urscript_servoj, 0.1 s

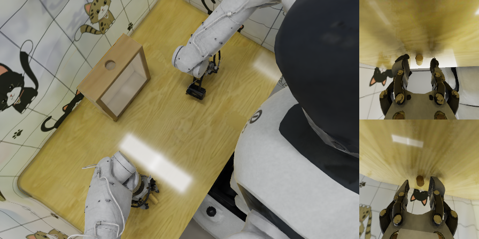R joints 8 -73 -50 -85 -12 -26 67, 346 -242 21, -11 -45 -89, 98 12 -18, 50. L joints 12 -41 23 -93 -13 31 -68, 239 290 22, -43 6 -90, -14 -99 0, 50. Camera 181 196 1023, 13 -19 -97, -81 -58 0
servoj([0.1375, -1.2748, -0.8804, -1.4904, -0.2152, -0.4478, 1.1730]) # right
rq_move(149) # right
servoj([0.2084, -0.7127, 0.4034, -1.6198, -0.2298, 0.5457, -1.1927]) # left
rq_move(149) # left

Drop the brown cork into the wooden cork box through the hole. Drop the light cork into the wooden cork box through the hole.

servoj([0.1346, -1.2801, -0.8855, -1.4814, -0.2167, -0.4462, 1.1672]) # right
servoj([0.2095, -0.7171, 0.4069, -1.6119, -0.2313, 0.5430, -1.1884]) # left
rq_move(148) # left
